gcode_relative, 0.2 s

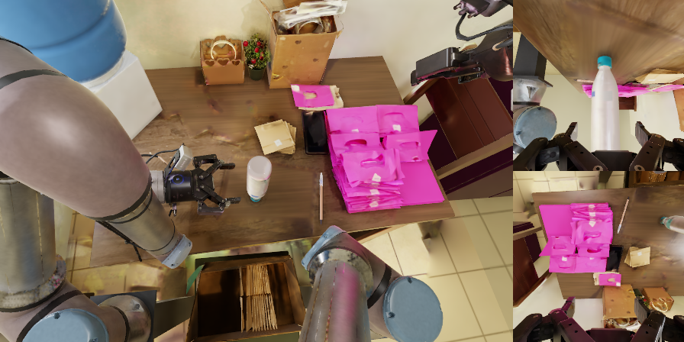R 378 -365 410, 47 2 -88, 0 100 3, 87. L 308 0 146, 9 -97 -24, 100 10 0, 88. Camera 68 0 747, 41 -8 -91, -9 -100 4

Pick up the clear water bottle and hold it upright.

T2 G91 G1 X2.9 Y-28.0 Z-5.2 A0.0 B0.0 C0.0 S86.4
